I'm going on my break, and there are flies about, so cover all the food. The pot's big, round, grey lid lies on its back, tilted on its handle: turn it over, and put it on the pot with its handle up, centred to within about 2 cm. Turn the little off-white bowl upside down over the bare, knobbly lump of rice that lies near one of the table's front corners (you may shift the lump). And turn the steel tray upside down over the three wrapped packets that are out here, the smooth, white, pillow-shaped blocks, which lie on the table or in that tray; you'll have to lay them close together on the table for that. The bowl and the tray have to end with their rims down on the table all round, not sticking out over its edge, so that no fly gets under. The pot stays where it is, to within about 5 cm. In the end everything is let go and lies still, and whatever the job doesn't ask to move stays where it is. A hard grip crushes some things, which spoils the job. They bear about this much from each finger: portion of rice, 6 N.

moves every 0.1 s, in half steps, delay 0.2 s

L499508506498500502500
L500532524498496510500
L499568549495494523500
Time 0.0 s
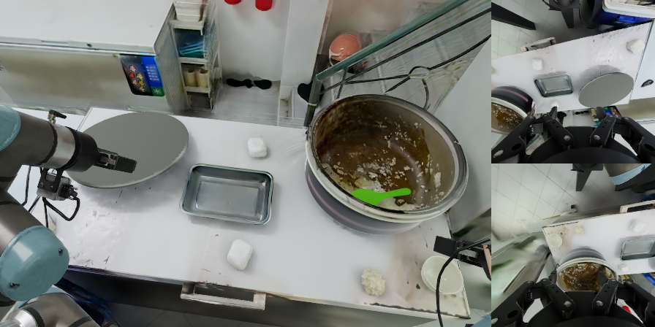C555 R607637302515587546404501529088 L434638354517588545406501533087

L495612578494490539500
L493654600492488556500
L489690615492486572500
L482714624497488587500
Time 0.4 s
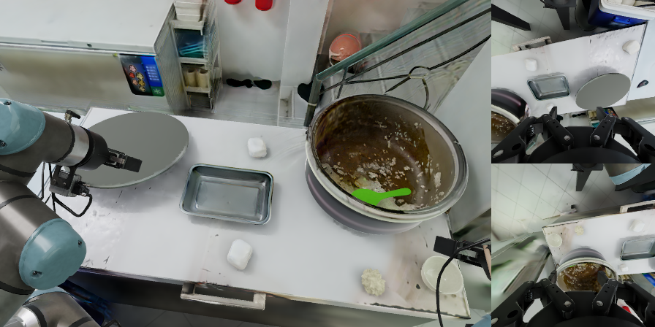C555 R607637302515587546404501529088 L433647361506590543405492530087

L478726623501492599500
L475728617506500606500
L475718607511508612500
L480702594515516615500
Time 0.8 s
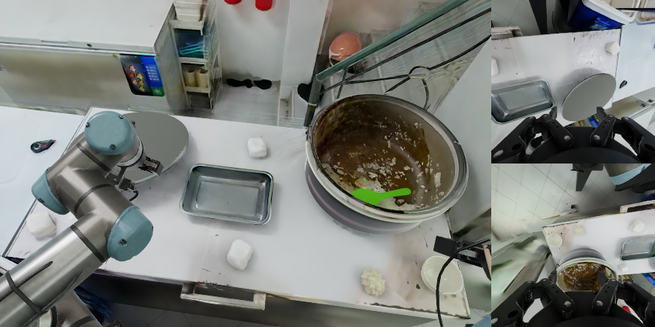C555 R607637302515587546404501529088 L431673376470586541413458526087

L488680581519526612500
L498656569522532608500
L510634555523538600500
L519610544521542588500
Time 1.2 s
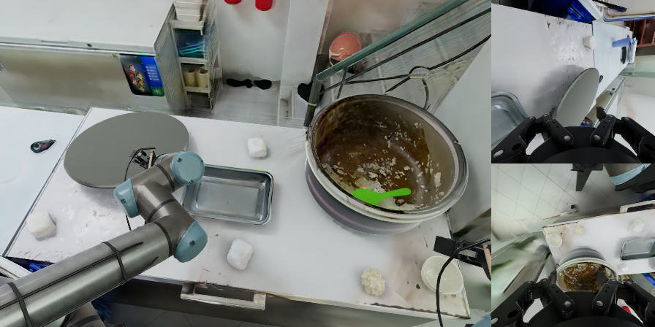C555 R607637302515587546404501529088 L429697387438561548444422527087

L525590533519542576500
L528570524515538560500
L522550515510528543500
L518530510506518527500
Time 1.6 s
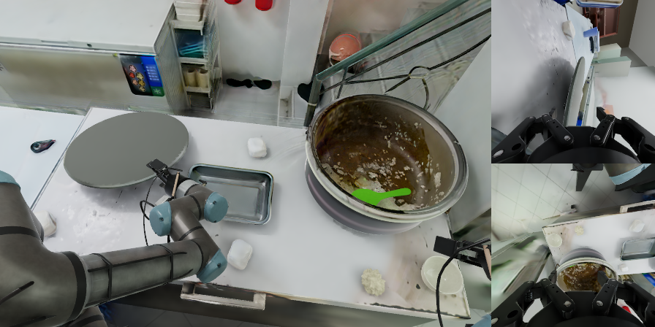C555 R607637302515587546404501529088 L431710393430532564480405526087

L511518504504510516500
L507508503503506508500
L502504502
hold
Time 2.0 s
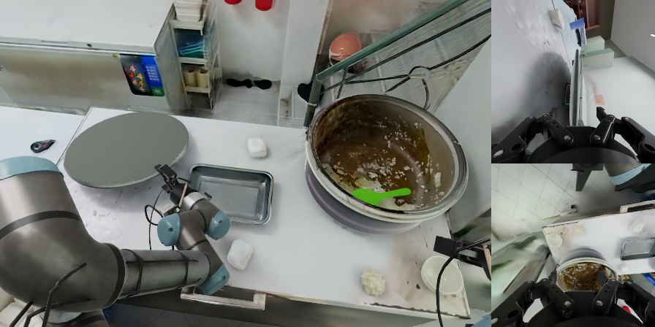C555 R607637302515587546404501529088 L433714394432523570493403524087

hold
hold
hold
hold
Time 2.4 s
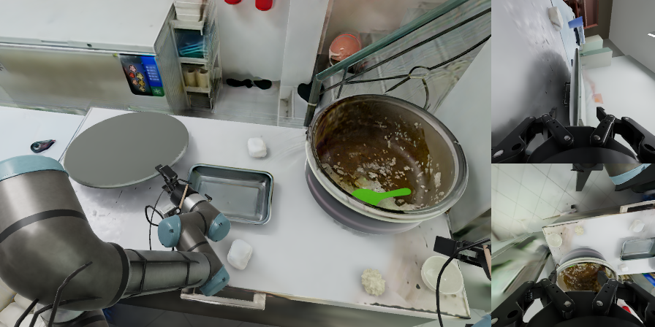C555 R607637302515587546404501529088 L433714394432521571494403524087

hold
L491502507498500500460
L484506516498500500460
L475508524498500500460
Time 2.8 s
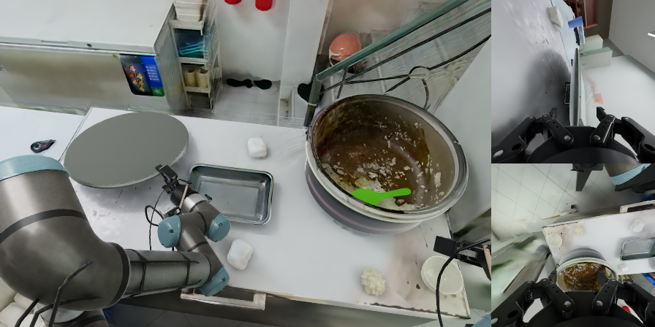C555 R607637302515587546404501529088 L433714394433521571494403524087

L470510529
L466510531500500500464
L467510533500500502481
L465510534500500502495
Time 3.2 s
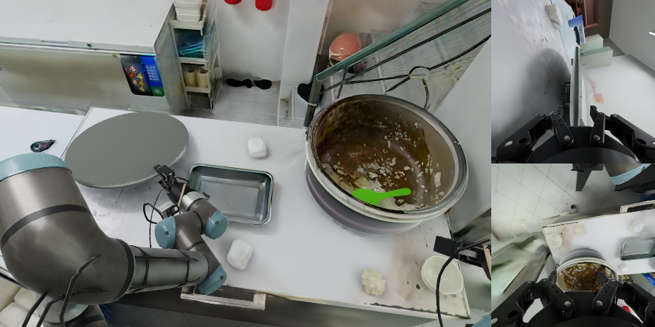C555 R607637302515587546404501529088 L430715397433522570494403525048

L470508531
L477506522500500500460
L484504515500500500460
L491502507500500500460
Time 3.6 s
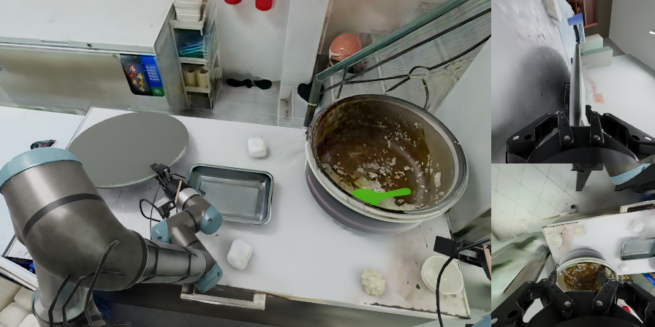C555 R607637302515587546404501529088 L426716401433522571495403525044

L494502503500500500460
L496500501500500500464
L498500500500500500480
L498500500502500500481
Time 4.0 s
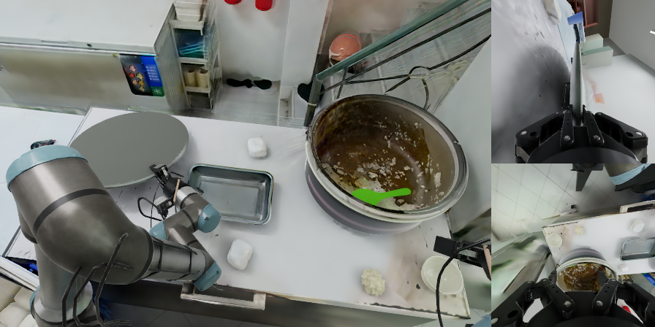C555 R607637302515587546404501529088 L425717402433522571495403525019

L500500500500500500481
hold
hold
hold
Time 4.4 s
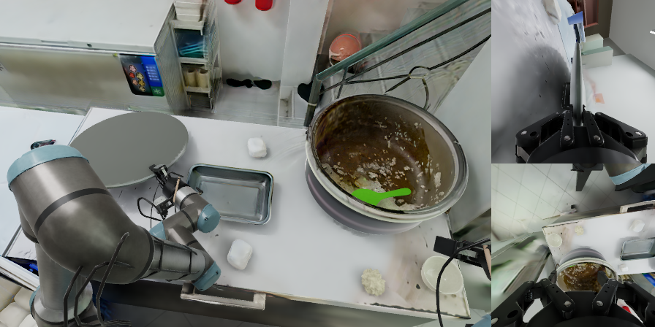C555 R607637302515587546404501529088 L425717402433522571494403525019

hold
L500466500
L502432500
L502400502
L502380502
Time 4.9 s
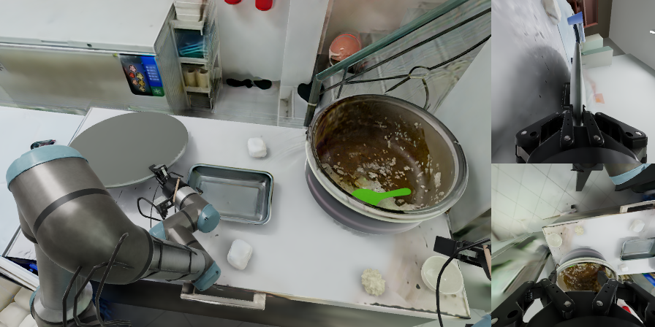C555 R607637302515587546404501529088 L425715402433522570495403525019

L516360485499498494490
L530344469494496489490
L544334453492496485490
L536368458492496487490
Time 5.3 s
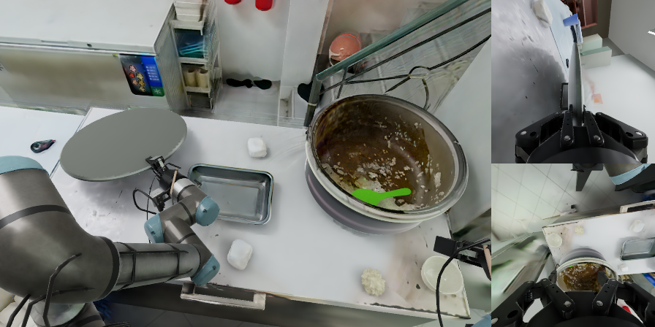C555 R607637302515587546404501529088 L426701401432523570494404526020

L539364452492496485490
L543360447489494483490
L550346442489494481490
L540374454492494485490
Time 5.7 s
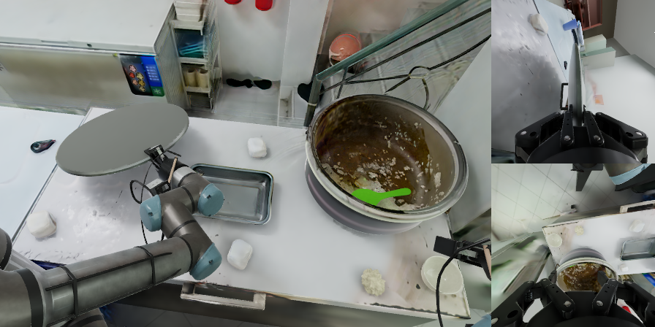C555 R607637302515587546404501529088 L431684396433530568487405529020

L541366451491494483490
L543360447489494483490
L550346444489494481490
L555334437487492480490
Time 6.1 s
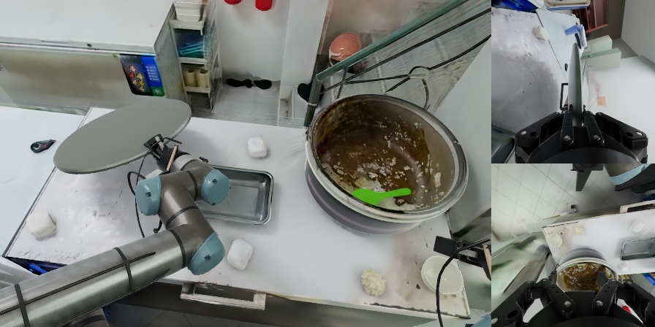C555 R607637302515587546404501529088 L437668390433537565480408533020

L543370451489494483490
L545366449489494483490
L545360447489494483490
L536388458492496487490
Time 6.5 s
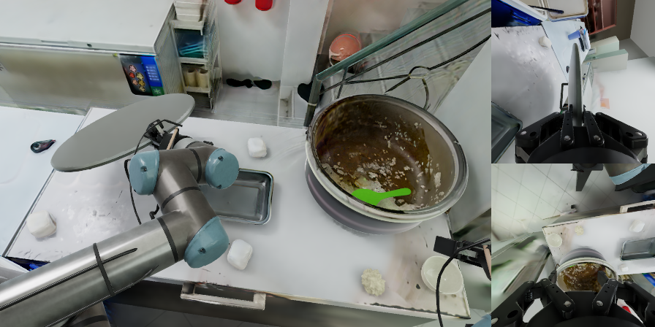C555 R607637302515587546404501529088 L443650383435545561472411537020

L526420470495496491490
L515452482497498494490
L509476491
L506488497
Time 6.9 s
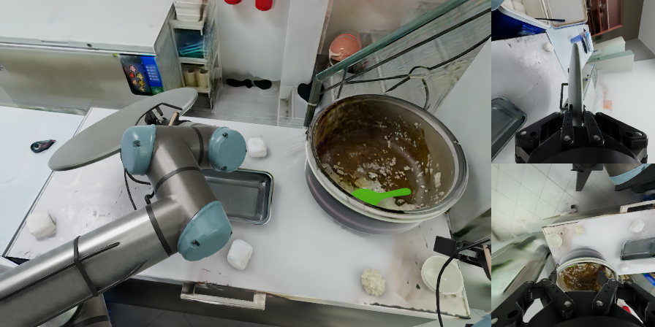C555 R607637302515587546404501529088 L447637378436551558467414539020

L504494499
hold
hold
hold
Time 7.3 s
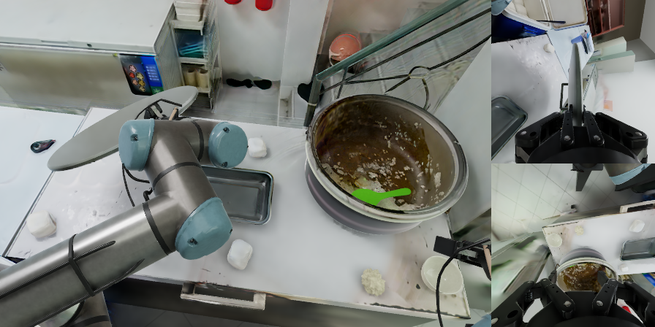C555 R607637302515587546404501529088 L447636378436551557466414539020

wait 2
L506500499499498496490
L527494490494496489490
L560486479488490475490
L601474461482484462490
L643462442474478447490
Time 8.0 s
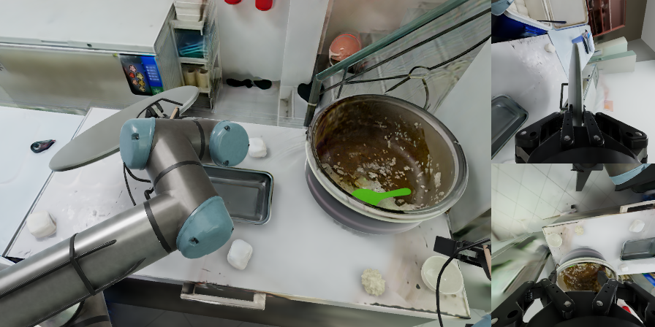C555 R607637302515587546404501529088 L449636377437554556464416540020

L683450422467474438490
L712440404459472429490
L734430386455474426490
L684444406463480443490
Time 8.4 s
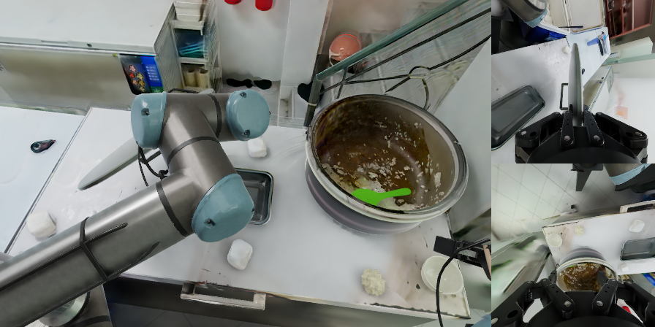C555 R607637302515587546404501529088 L467631370446572544443431544020

L687438399461482443490
L680434394462484445490
L678428391460486447490
L662430395462488451490
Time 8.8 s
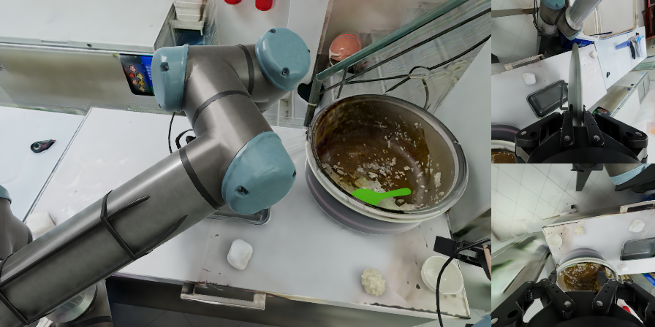C555 R607637302515587546404501529088 L491624358465590526423456547020

L625442417470492462490
L582460441480496475490
L547476465488498486490
L525488480493498493490
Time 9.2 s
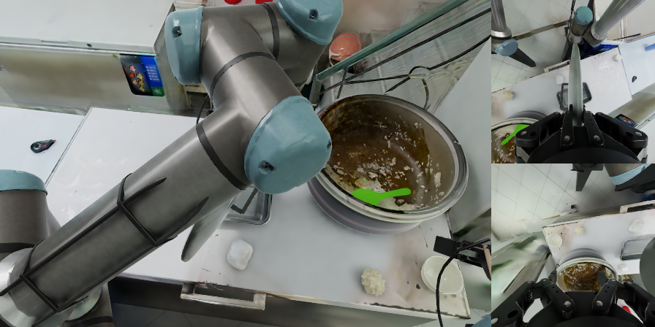C555 R607637302515587546404501529088 L510616347482598511415479548020

L513494490
L505496495
L501498496
hold
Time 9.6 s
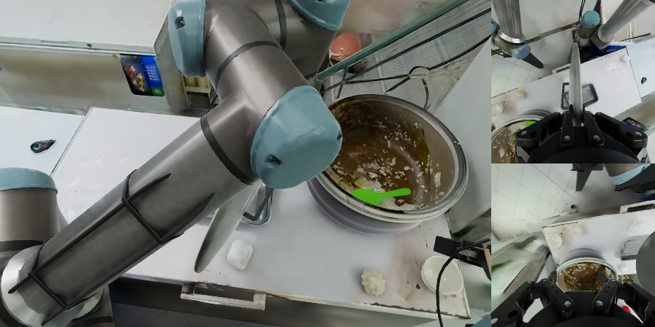C555 R607637302515587546404501529088 L513615345485598509414482548019

hold
hold
hold
hold
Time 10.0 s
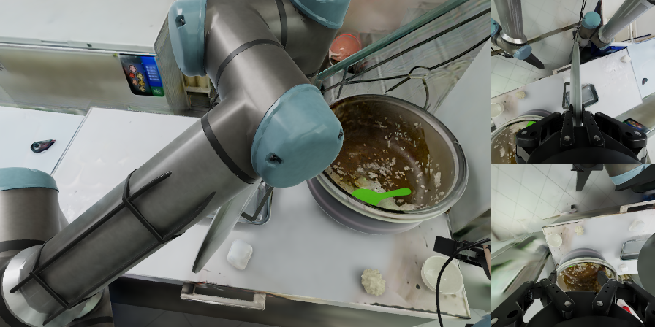C555 R607637302515587546404501529088 L513615344485599508414483548018

hold
R495504505500496502500
R480516515499488508500
R458534531497474519500
R426554549495458531500
R394570564494440543500
R360578577496426555500
R328582582500416567500
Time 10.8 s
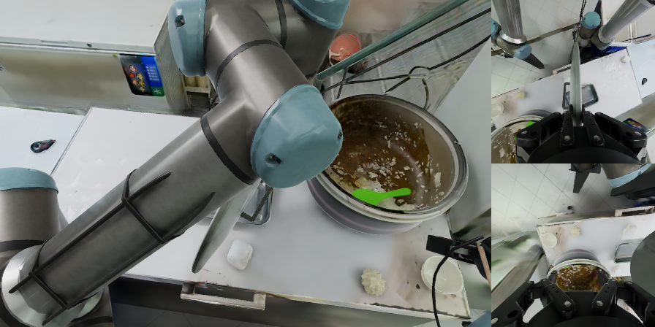C555 R601642306502589546402493518088 L512614344485598508414483548018

R300576584503410576500
R282566581509408586500
R269550577512412593500
R266534571514418597500
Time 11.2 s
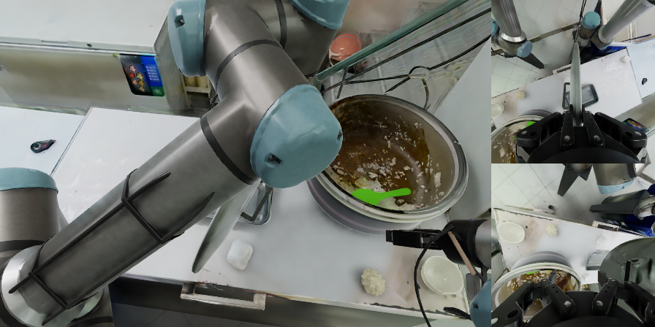C555 R580652317461584539408465483088 L513614344485598508414483548018

R270520569515430599500
R281510567513442599500
R298506568510456596500
R316506570507470588500
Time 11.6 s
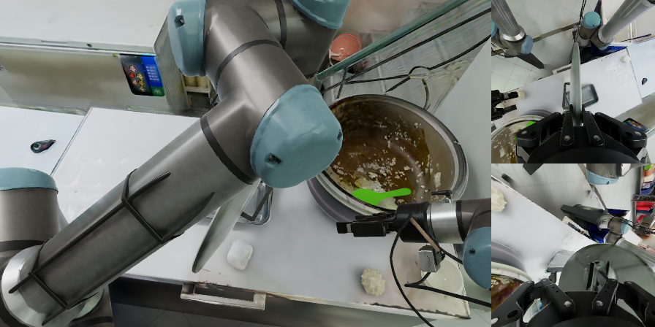C555 R552656325421557522440436453088 L513614344485598508414483548018

R335510571502482581500
R354518568498490569500
R374524565496496557500
R395530558494500543500
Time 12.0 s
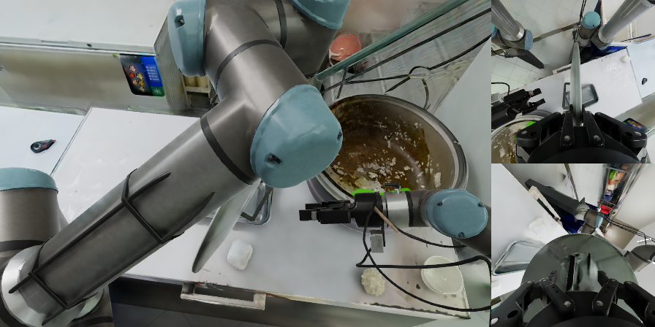C555 R530657333404524512474421445088 L513614344485598508414483548018

R416530549493504533500
R439524535493504521500
R461518522494504513500
R478510513497502507500
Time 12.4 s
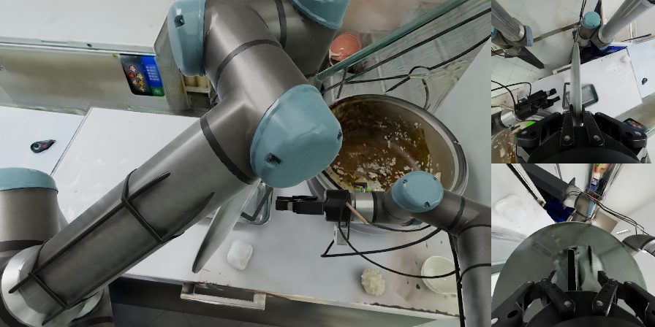C555 R518660340401506511489416447088 L513614344485599508414483548018

R489506508
R494502503
hold
hold
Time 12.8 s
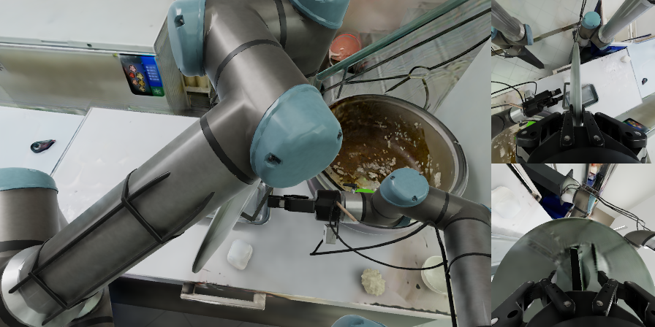C555 R515662342401504512490415448088 L513614344485599508414483548018

hold
hold
R498500500500500500465
R496502503500500500465
R496502503502500500465
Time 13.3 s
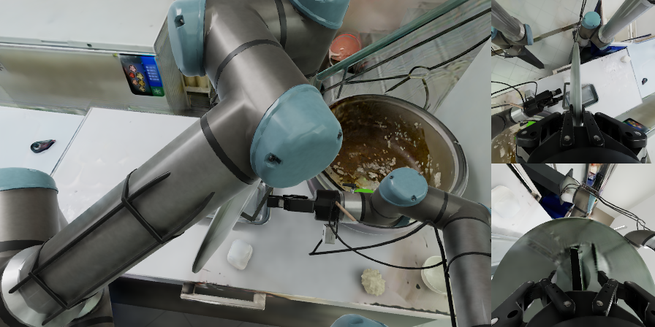C555 R515662342401504512491415448088 L513614344485599508414483548018

R494502503
R494502503504500499477
R494502503504500497490
R492504503
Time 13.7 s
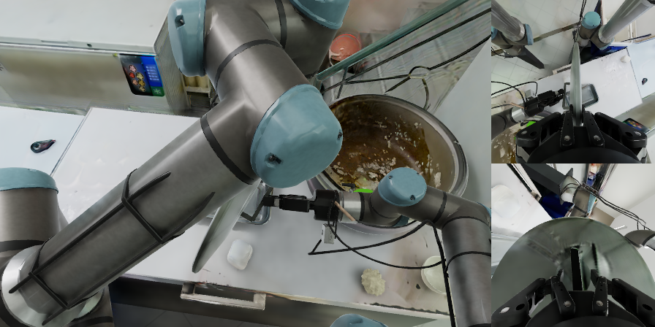C555 R514662342401503512491415448052 L513614344485599508414483548018

R492504503
R492502501
R494502501502500498460
R496500499502500500460
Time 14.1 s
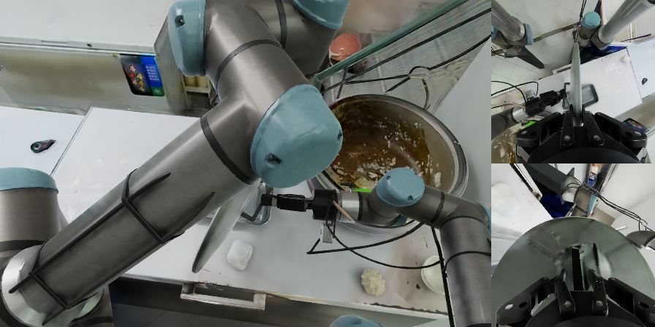C555 R513662342401504512490416447053 L513614344485599508414483548018

R498500498502500500460
hold
R500500498502500500460
R500500500500500500473
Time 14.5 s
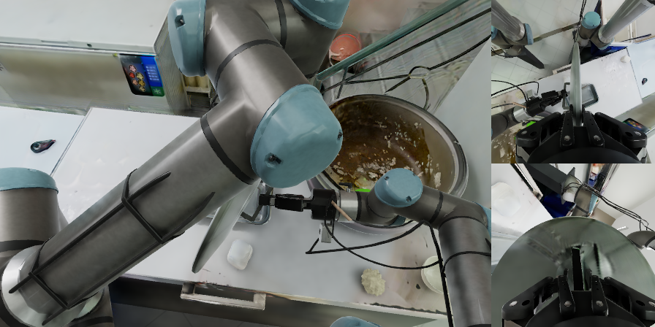C555 R513662342401504512490416446028 L513614344485599508414483548018

R500500500500500500479
R500500500500500500479
R500500500500500500479
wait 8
L500500502500500500526
L500500502500500500526
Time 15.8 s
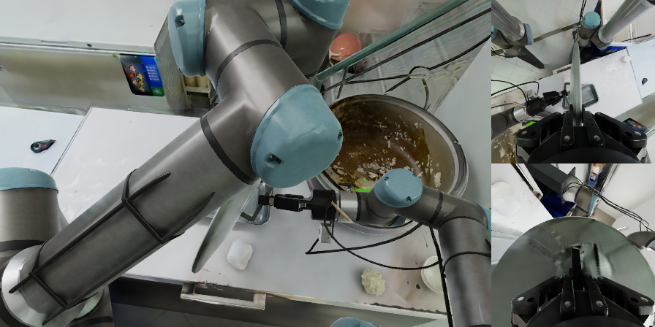C555 R513662342401504512490416446021 L513614344485599508414483548018

L500500502500500500526
L500500502500500500526
L500500500500500500525
L502502498500500500508
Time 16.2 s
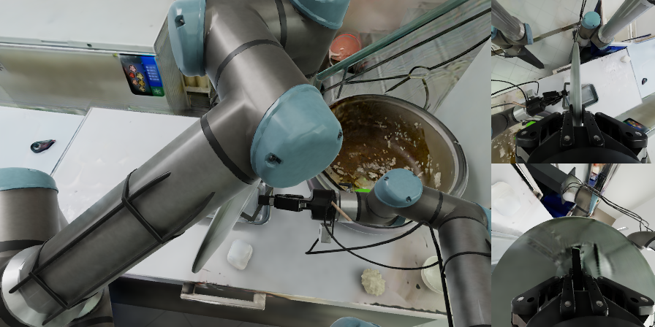C555 R513662342401504512490416446021 L512614345485598508414483548035

hold
hold
hold
hold
